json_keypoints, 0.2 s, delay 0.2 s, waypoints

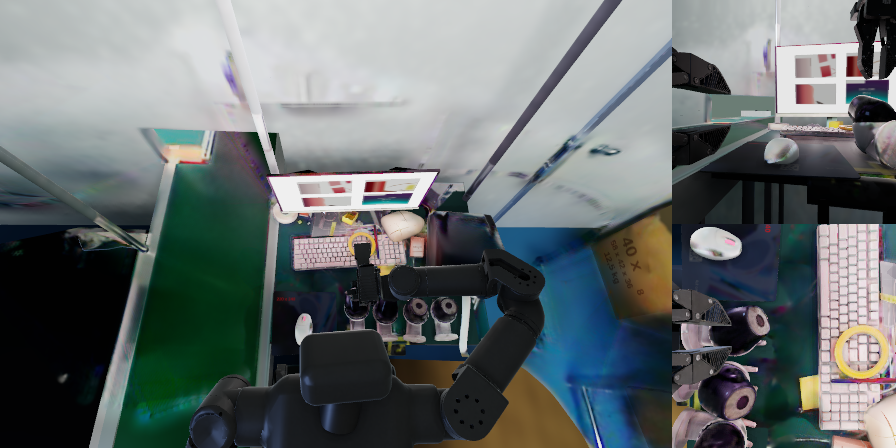R 302 -83 174, 8 1 -100, 6 -100 -1, 25. L 92 172 90, 100 3 0, 0 0 -100, 38. Camera 61 12 1287, 41 -1 -91, 0 -100 1
{"right": {"points": [292.3, -84.4, 293.4, 301.1, -60.5, 173.9, 303.8, -105.9, 173.7]}, "left": {"points": [-27.8, 168.3, 90.7, 92.0, 172.0, 61.2, 92.3, 172.3, 119.1]}}

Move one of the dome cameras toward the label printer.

{"right": {"points": [275.3, -132.9, 293.2, 286.8, -104.0, 173.7, 287.9, -162.3, 173.9]}, "left": {"points": [-28.1, 169.1, 90.8, 91.7, 172.8, 61.5, 91.9, 173.1, 119.0]}}
